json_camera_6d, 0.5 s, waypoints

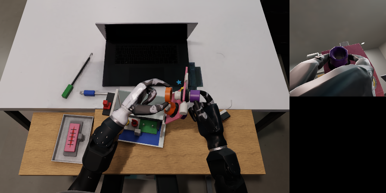R 142 4 661, -61 -62 -50, 18 -72 67, 33, tips 10 90 163, 11 145 178, -5 101 117, -19 108 113, -38 117 110. L 60 -2 682, 96 6 -26, 6 -100 -1, 40, tips 10 98 159, 11 161 162, 26 112 111, 34 109 111, 57 108 108. Camera 880, 0 -47 -88
{"right": {"position": [0.142, 0.004, 0.661], "rotation": [0.776, -0.321, -0.543, 0.175, -0.718, 0.674], "gripper": 0.033, "thumb": [0.010, 0.090, 0.163], "index": [0.011, 0.145, 0.178], "middle": [-0.005, 0.101, 0.117], "ring": [-0.019, 0.108, 0.113], "little": [-0.038, 0.117, 0.110]}, "left": {"position": [0.060, -0.002, 0.682], "rotation": [0.259, 0.003, 0.966, 0.057, -0.998, -0.012], "gripper": 0.040, "thumb": [0.010, 0.098, 0.159], "index": [0.011, 0.161, 0.162], "middle": [0.026, 0.112, 0.111], "ring": [0.034, 0.109, 0.111], "little": [0.057, 0.108, 0.108]}}

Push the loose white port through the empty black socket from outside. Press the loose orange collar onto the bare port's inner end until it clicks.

{"right": {"position": [0.140, 0.003, 0.662], "rotation": [0.773, -0.324, -0.545, 0.174, -0.719, 0.673], "gripper": 0.000, "thumb": [0.010, 0.090, 0.163], "index": [0.011, 0.145, 0.178], "middle": [-0.005, 0.101, 0.117], "ring": [-0.019, 0.108, 0.113], "little": [-0.038, 0.117, 0.110]}, "left": {"position": [0.064, -0.002, 0.681], "rotation": [0.259, 0.002, 0.966, 0.061, -0.998, -0.015], "gripper": 0.000, "thumb": [0.010, 0.098, 0.159], "index": [0.011, 0.161, 0.162], "middle": [0.026, 0.112, 0.111], "ring": [0.034, 0.109, 0.111], "little": [0.057, 0.108, 0.108]}}
